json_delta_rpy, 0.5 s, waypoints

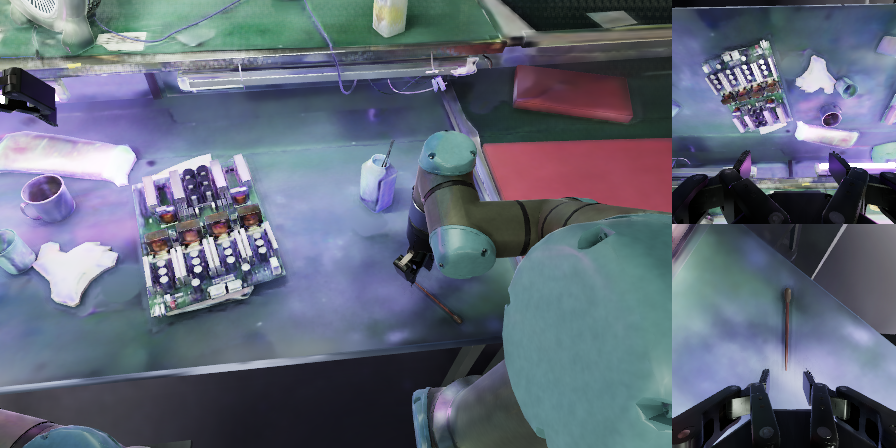R 329 -193 48, 0 0 -100, -59 80 0, 42. L 372 356 430, 50 -2 -87, 4 100 -1, 87. Camera -115 14 807, 60 -7 -80, -11 -99 0

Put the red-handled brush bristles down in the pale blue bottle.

{"right": {"position": {"x": -0.7, "y": -0.4, "z": -33.2}, "rotation": {"roll": 0.5, "pitch": 0.6, "yaw": -0.6}}, "left": {"grip": 1.00}}
